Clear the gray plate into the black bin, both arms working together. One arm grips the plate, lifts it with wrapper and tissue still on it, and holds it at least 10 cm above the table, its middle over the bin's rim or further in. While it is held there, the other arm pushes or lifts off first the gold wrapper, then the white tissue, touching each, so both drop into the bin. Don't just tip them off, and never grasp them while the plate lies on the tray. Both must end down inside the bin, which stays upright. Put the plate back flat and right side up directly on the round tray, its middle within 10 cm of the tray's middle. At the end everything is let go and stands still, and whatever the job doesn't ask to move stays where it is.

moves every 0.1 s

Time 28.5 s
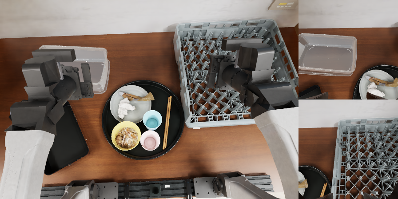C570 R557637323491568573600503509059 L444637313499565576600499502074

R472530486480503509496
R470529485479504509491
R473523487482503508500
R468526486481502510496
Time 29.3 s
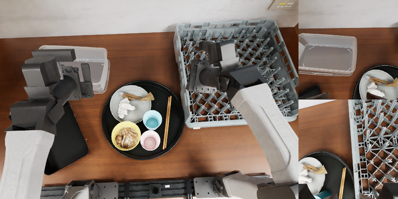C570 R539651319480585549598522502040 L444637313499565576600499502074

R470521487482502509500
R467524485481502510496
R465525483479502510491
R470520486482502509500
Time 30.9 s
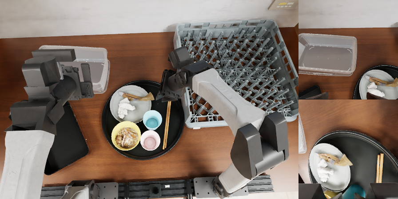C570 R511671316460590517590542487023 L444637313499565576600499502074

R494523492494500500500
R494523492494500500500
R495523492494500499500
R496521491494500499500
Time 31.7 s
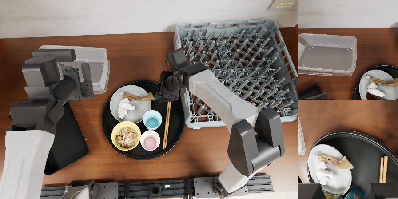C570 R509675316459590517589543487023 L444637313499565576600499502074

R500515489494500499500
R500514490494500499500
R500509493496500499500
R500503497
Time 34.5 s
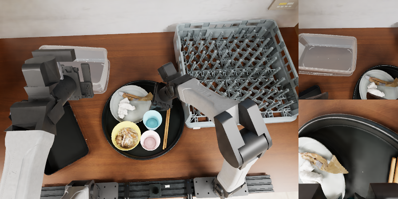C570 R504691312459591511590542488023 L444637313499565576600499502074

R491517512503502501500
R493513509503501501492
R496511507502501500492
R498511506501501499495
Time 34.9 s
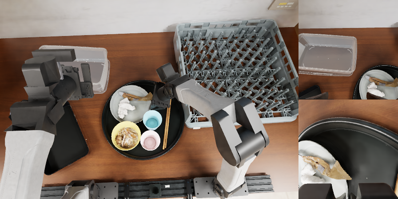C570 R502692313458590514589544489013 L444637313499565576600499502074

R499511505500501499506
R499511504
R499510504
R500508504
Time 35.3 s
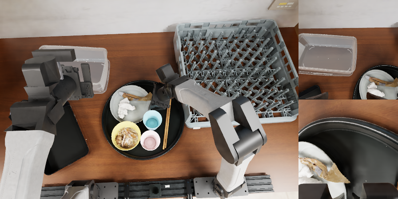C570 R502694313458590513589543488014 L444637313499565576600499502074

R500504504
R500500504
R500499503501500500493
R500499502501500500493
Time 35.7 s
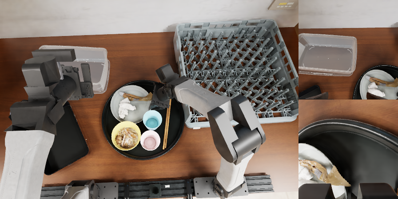C570 R502695314459590514589543488009 L444637313499565576600499502074

hold
hold
hold
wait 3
R500499500500500500496 L499501498499499499500
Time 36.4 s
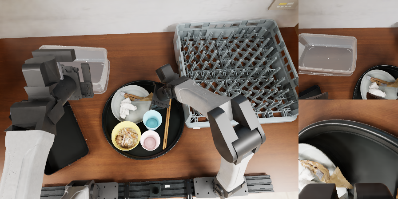C570 R502695314459590514589543488004 L444637313499565576600499502074

L499502496497497498500
L497505490493493496500
L495507485490490494500
R500497502 L493512479485486492492
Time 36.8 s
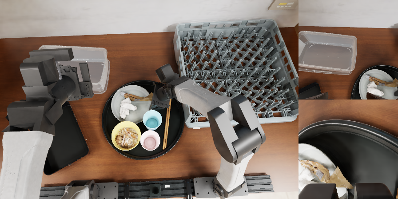C570 R502695314459590514589543488003 L445635312499567575600496506071

R500494502 L490518475481483491492
R501485508 L489522472479481490494
R500476513 L489524470478480490500
R498463512 L490523469478480490493
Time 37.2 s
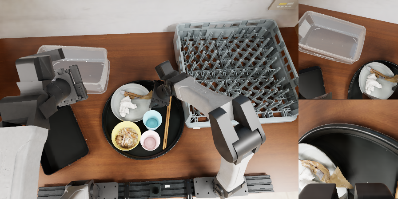C570 R502691316460590514590542488003 L442638306494577564597489523060

R498456508 L491521470478481490500
R501464501 L493517475482485492500
R501460493498504501497 L493516476483486493500
R501454489499508501497 L494515476484486493500
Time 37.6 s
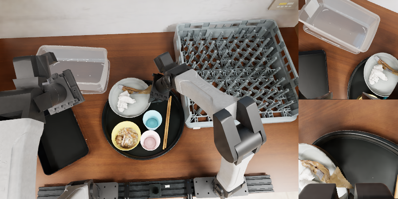C570 R502683318461591513590541486003 L440641300492586551592486538057

R500449489501510502497 L494514478485487493500
R493443489503512503497 L494514478484486493494
R486443486503513504497 L495514478484486492494
R485450484502513503497 L496512480485487492500
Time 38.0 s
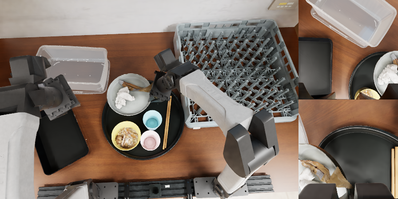C570 R501670314463591519588541477003 L438643295491591540585486551049

R479463478501511503497 L496512479485487492500
R475474474500511503497 L497511479485487492495
R470480470500510503497 L498511479485487492495
R468485467500509504497 L498512479485487491500
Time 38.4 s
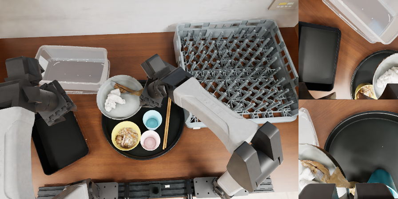C570 R492664306464591522587541471003 L436645291492595529578488562045

R470489467501509504497 L498511479485487491500
R470491470501509504497 L498511479485487491500
R468490473502509504497 L499510480486488491493
R466488475503509505497 L500510480486488491493
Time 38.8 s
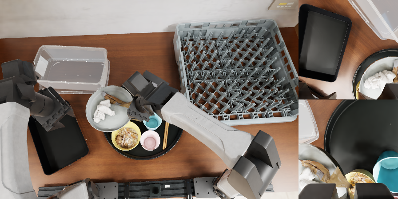C570 R482665294467592522586539467003 L434648286496598518569490572038

R465488475503509506497 L501509480486489492500
R465488475503509506497 L506510481487491493500
R465488476503509506497 L510510482489493494500
R464488477503509506497 L513511482490495494500
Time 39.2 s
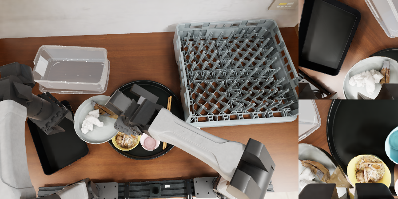C570 R473664282467591525585540465003 L435649282499599510563493577039

R462489478502510507497 L513512482490496495500
R460491478502510506497 L513511483492497496500
R460495478501510506497 L513508485494498497500
R463496479501510505497 L513507486494499497500
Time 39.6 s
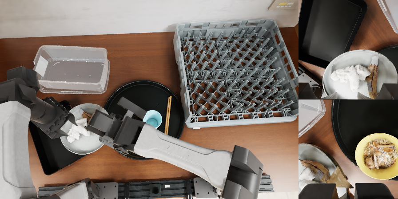C570 R462664272467590528582542461003 L437651280501600505561495579039

R468496482501509504497 L512506488495499498500
R474495486501509504497 L510506488495499498500
R479495490501508504497 L509506488495499498500
R484496492500507503497 L508505489495499498500
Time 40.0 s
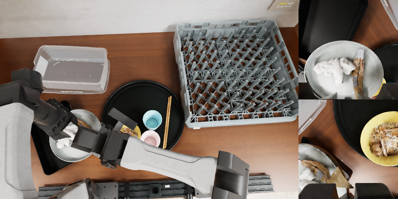C570 R455664267467589530579544458003 L439652279502600504561496579039

R488496497500506502497 L507505490496499498500
R489496497500505502497 L507505490496499498500
R490496497500504502497 L507505489496499498500
R490496495500503502497 L508505490496499498500
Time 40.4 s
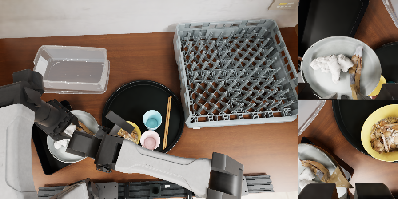C570 R452665265468589532577544455003 L440652278502600504560496580039

R489497494500502503497 L508505490495499498500
R489497494500502503497 L508506490495499498500
R489496494500503503497 L507506490495499498500
R489495496500503503497 L507506490495499498500
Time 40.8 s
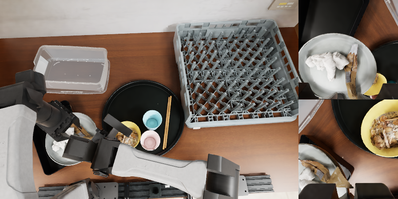C570 R450665263468589532577544454003 L441652277502600503560497580039

R492494498500502503497 L506504491496500498500
R494494500 L505504491496500498500
R495495501 L505504491496500498500
R496495501 L505504491496500498500
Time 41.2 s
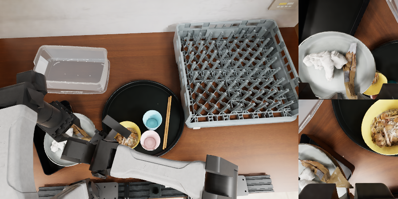C570 R449665262468589532577544453003 L441653277502600502560497580039

R495495501 L504503493497500499500
R496495501 L503501496
R496496500 L502500498
R497498500
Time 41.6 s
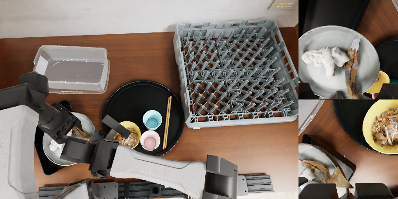C570 R449664262467589532576545453003 L442653275503600500560498580039

R498499500
R498499500
hold
R498499500
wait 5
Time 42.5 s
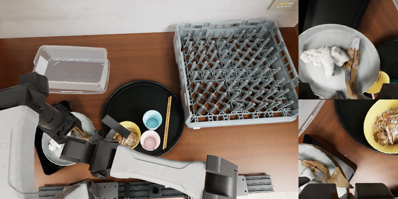C570 R448664263467588533575546453003 L442653275503600500560498580039

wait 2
L504510502499500498500
L508519504498500496500
L508526505499500496500
L505527507
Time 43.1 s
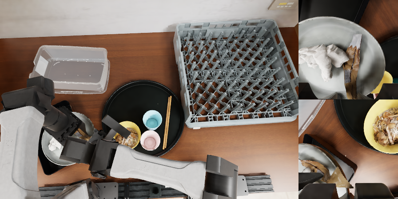C570 R448664263467588533575546453003 L444659274506600496561499580039

L501523509
L499518510
L498511511503500500462
L498507509502500500462
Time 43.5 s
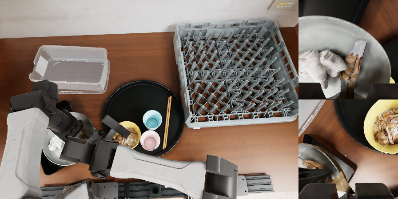C570 R448664263467588533575546453003 L445663274507600497560498580024

L499504507501500500476
L499504506500500500483
L499504506500500500484
L499504506500500500484
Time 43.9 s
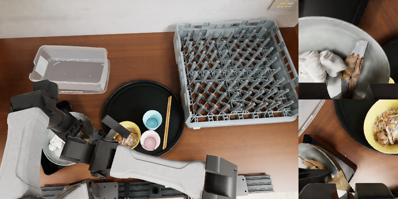C570 R448664263467589533575546453003 L445664274507600497560498580017

L499503506
L499502505
R500498499 L499501505
R500498499 L500498507
R500498499 L502495508
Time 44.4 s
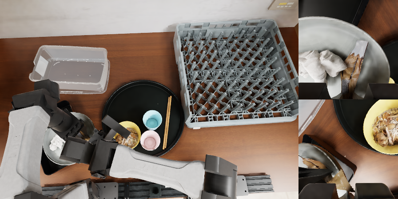C570 R448665263467589533575545453003 L445664275507600496561499580017

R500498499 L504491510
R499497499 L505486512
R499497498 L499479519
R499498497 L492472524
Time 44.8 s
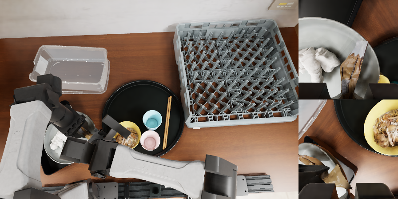C570 R448665263467588534575546452004 L446661280507600497561498579017

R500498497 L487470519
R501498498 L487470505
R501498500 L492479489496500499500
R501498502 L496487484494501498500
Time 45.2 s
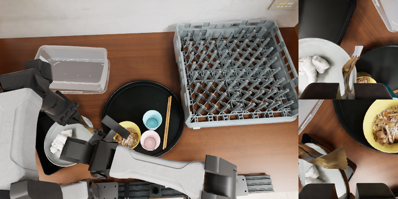C570 R448665262467589532575545452005 L443654287506600503560495580000

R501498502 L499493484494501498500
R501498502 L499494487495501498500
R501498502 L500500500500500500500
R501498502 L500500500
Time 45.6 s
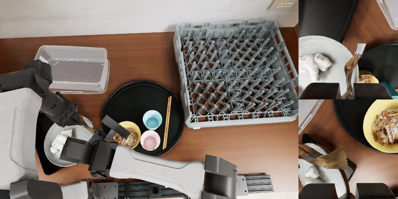C570 R448665262467589532575545452005 L443654285506600501560496580000

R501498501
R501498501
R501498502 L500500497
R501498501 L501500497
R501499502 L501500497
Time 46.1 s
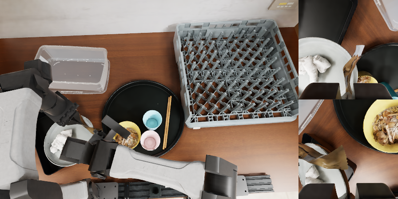C570 R448664262467589532575545452005 L442654286506600502560495580000

L501500497
L500500497
L500500497
L501500497
L501500497
R500501500 L500495497501500499500
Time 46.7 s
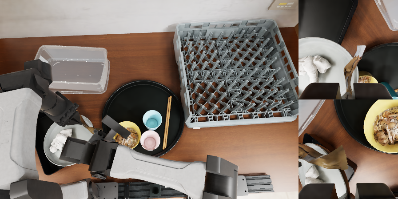C570 R448664262466588532575546453005 L443654286506600501560495580000

R500501500501500501496 L499490497504499498500
R500500500502500502496 L498487497509499496518
R500500500503500503496 L496485497512499495518
R501502500502500502496 L496487497513499495516
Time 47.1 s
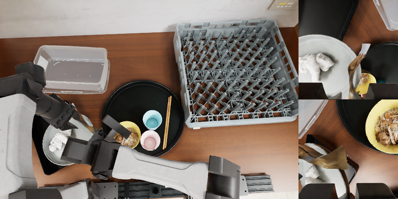C570 R448663263465587534574548453005 L442652284509599506558490581021

R500503499503500503496 L496490500515500494511
R500503498503500504496 L496493502518501493513
R500503497504499504496 L496494503519501493508
R499501497504499505496 L496494504519501494500
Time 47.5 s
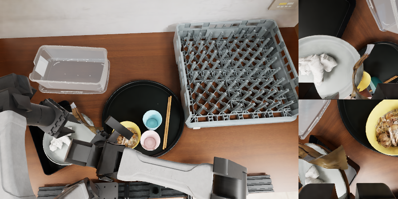C570 R449663263461585537572553455005 L441650282516597520554474580032

R497500498503499505496 L497494506516502495500
R497500499503500504496 L498495507514502497500
R497501499 L498496507510502498500
R498503498 L499497506508502500500
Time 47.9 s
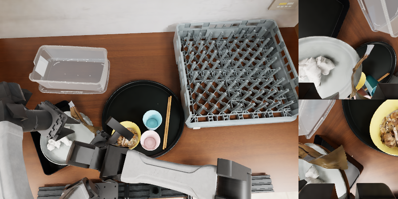C570 R448662263458582540569557456005 L441650282520593529552465578032

R500504497 L498496506506502500500
R501505497 L498497505505501501500
R502505497 L497497504504501501500
R501503498 L497497503503500501500
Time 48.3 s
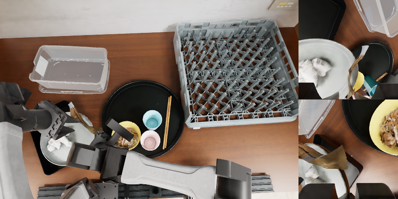C570 R448663263458582540570557457005 L440649283521592532553462576032

L498498502
hold
hold
hold
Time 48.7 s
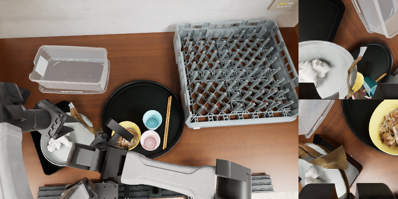C570 R448663263458582540570557457005 L440649283521592533553461575032

hold
L501506503500501501500
L502513505
L504520508
L506525508
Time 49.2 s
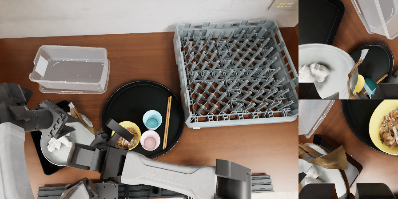C570 R448663263458582540570557457005 L440653284521592533554461575032

L505522509
L503519509
L501514508
L502513507
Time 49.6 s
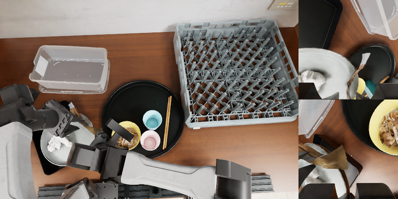C570 R448663263458582540570557457005 L441657286521592535555460574032

L502511504499499501468
L501509502498499501468
L501507500497499500482
L500506500497499500495
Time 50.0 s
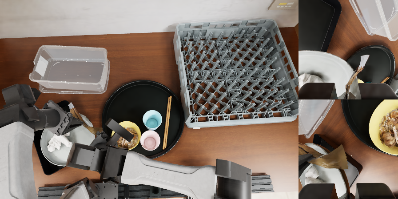C570 R448663262458582540570557457005 L442658287520591535555459573005

L501506500497499500495
L501506500497499500500
L501506499
L501506499
L500503499
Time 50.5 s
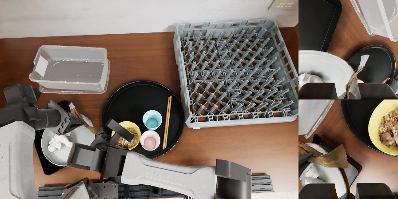C570 R448664262458582540570557457005 L442659287520592534554460574005

L500499499
L499493500
L498488500
L495482501
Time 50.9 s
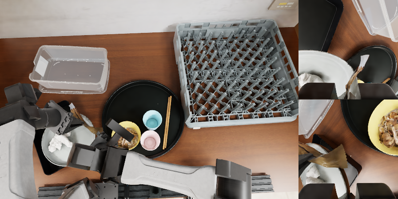C570 R448664262458582540570557457005 L442658287520592533554461575005

L493476501
L489474502
L486475500
L489483498
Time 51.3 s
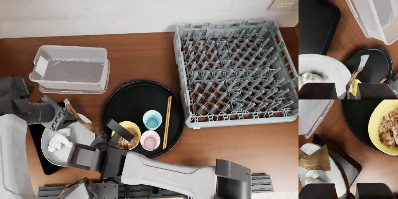C570 R448664262458582540570557457005 L438653290519592534553461575005

L495488496
L500492494
L500492496
L499492498
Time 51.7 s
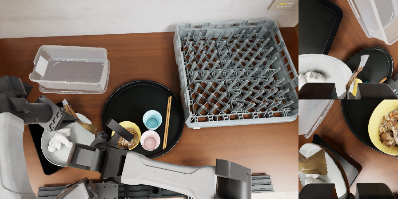C570 R448664262458582540570557457005 L438652289520593532554462576005

L499492499
L499493499
L500495500
L501497500
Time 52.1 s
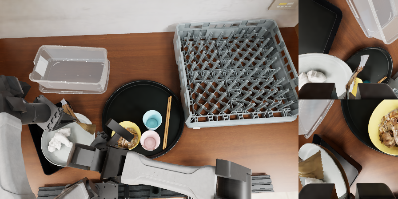C570 R448664262458582540570557457005 L438651288520592533554462575005

L501498500
hold
hold
hold
